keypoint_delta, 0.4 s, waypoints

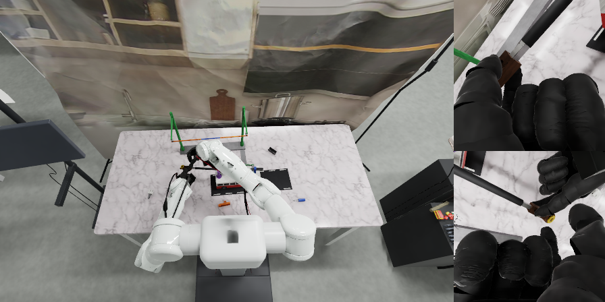R -215 1134 622, -54 69 -48, 8 -52 -85, 33, tips -2 -140 200, -9 -170 190, -12 -132 120, 20 -127 119, 24 -145 107. L -250 1245 656, 5 -2 100, 1 100 2, 13, tips -6 147 204, -3 161 189, -15 134 118, 3 130 110, 11 131 104. Camera 1382, -2 85 52, 100 2 0

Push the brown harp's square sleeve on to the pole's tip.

R535553523505492479495485495t499501500i500499500r500500500 L500500500500487500500513500t500500500i500500500r500500500
